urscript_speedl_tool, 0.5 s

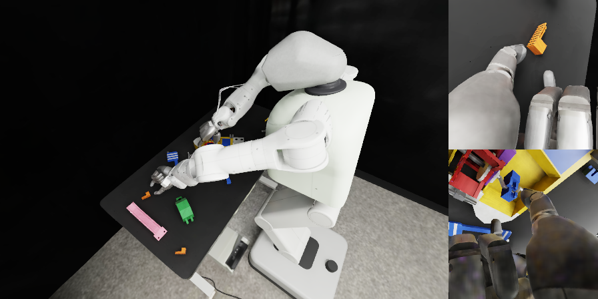R -88 828 767, -2 100 -1, 100 2 -3, 47, tips -51 -68 199, -48 -126 200, -24 -79 96, -4 -83 91, 16 -88 80. L -363 902 548, -74 49 -46, -55 -4 84, 40, tips -47 70 199, -46 120 199, -25 76 100, -5 79 94, 14 83 85. Camera 935, 0 74 67, 100 0 0

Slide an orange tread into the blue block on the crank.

speedl(in_tool([0.000, 0.000, 0.000, 0.00, 0.00, 0.00]), a=5) # right
rq_move(120) # right
set_thumb([0.000, 0.000, 0.000]) # right
set_index([0.000, 0.000, 0.000]) # right
set_middle([0.000, 0.000, 0.000]) # right
set_ring([0.000, 0.000, 0.000]) # right
set_little([0.000, 0.000, 0.000]) # right
speedl(in_tool([0.002, 0.000, 0.026, -0.01, 0.01, 0.02]), a=5) # left
rq_move(179) # left
set_thumb([0.005, 0.011, -0.004]) # left
set_index([0.005, -0.015, -0.004]) # left
set_middle([0.000, 0.000, 0.000]) # left
set_ring([0.000, 0.000, 0.000]) # left
set_little([0.000, 0.000, 0.000]) # left
